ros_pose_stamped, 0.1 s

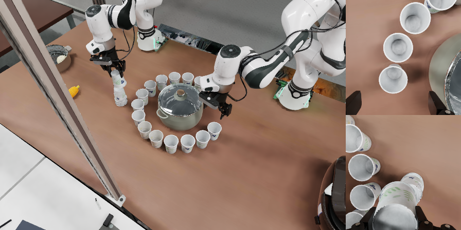R 520 -330 227, -1 9 -100, 36 -93 -9, 56. L 472 219 220, 2 -3 -100, -16 -99 3, 89. Camera 1142 422 1090, -51 -33 -80, -53 85 -1
right_pose: {position: {x: 0.5198, y: -0.3297, z: 0.2273}, orientation: {x: -0.982, y: -0.182, z: -0.003, w: 0.047}}
right_gripper: {position: 0.0555}
left_pose: {position: {x: 0.4718, y: 0.2189, z: 0.2197}, orientation: {x: 0.997, y: -0.080, z: 0.014, w: 0.015}}
left_gripper: {position: 0.0892}

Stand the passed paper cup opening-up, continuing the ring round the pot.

right_pose: {position: {x: 0.5188, y: -0.2980, z: 0.2718}, orientation: {x: -0.970, y: -0.175, z: -0.026, w: 0.168}}
right_gripper: {position: 0.0155}
left_pose: {position: {x: 0.4619, y: 0.2126, z: 0.2741}, orientation: {x: 0.985, y: -0.096, z: 0.025, w: 0.139}}
left_gripper: {position: 0.0896}
